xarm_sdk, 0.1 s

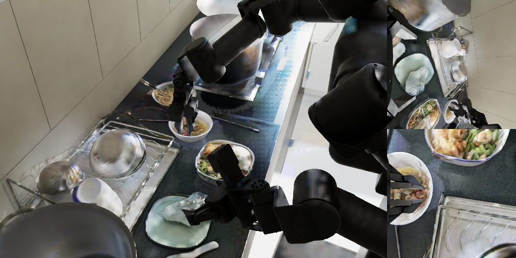R 492 -47 56, 0 0 -100, 97 23 0, 22. L 263 320 214, 79 -24 -56, -28 -96 0, 107. Camera 9 846 913, 34 -68 -64, -90 -45 -1
right.set_servo_cartesian([491.9, -47.5, 56.1, -179.9, -0.2, 103.1])
right.set_gripper_position(177)
left.set_servo_cartesian([262.9, 320.4, 214.2, 179.7, -56.0, -16.2])
left.set_gripper_position(850)

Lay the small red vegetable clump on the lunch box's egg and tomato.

right.set_servo_cartesian([492.6, -46.1, 50.4, -180.0, -0.2, 103.2])
right.set_gripper_position(169)
